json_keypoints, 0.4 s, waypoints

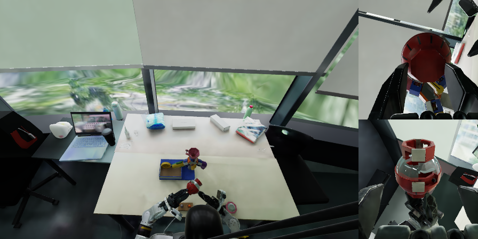R 233 -31 164, 44 76 48, 51 23 -83, 79. L 230 40 184, 48 -83 27, -1 -31 -95, 36. Camera -73 66 1016, 70 4 -71, 6 -100 0
{"right": {"points": [179.8, -122.4, 106.2, 207.3, -42.8, 205.1, 258.1, -20.1, 122.8]}, "left": {"points": [172.2, 140.4, 151.4, 230.0, 31.8, 157.1, 230.5, 49.1, 210.0]}}

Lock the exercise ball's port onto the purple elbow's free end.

{"right": {"points": [197.4, -84.6, 130.4, 226.0, -5.2, 229.2, 276.1, 17.5, 146.4]}, "left": {"points": [172.4, 140.3, 151.5, 230.4, 37.3, 174.1, 230.6, 43.5, 193.1]}}
